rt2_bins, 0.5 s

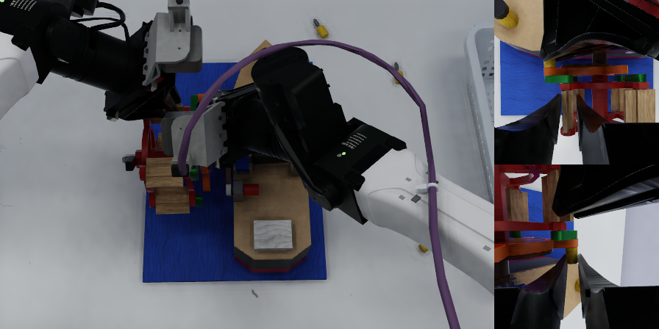R 370 43 151, 44 74 -51, 71 6 70, 12. L 354 93 174, 3 -77 -64, -100 -3 0, 16. Camera 4 4 860, 37 0 -93, 2 -100 1

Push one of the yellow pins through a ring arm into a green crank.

0 126 116 131 125 128 126 180 130 129 126 128 129 130 255
